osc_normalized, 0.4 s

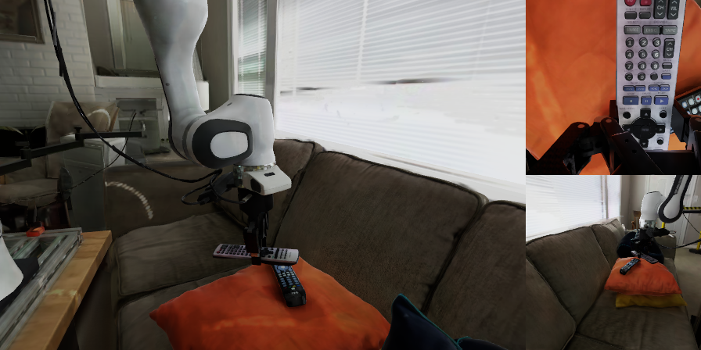R 488 80 277, 6 0 -100, 43 90 2, 50. Camera 358 -466 622, 23 93 -27, 97 -24 2

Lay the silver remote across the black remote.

[0.251, 0.063, -0.011, -0.025, 0.039, 0.379, 0.75]
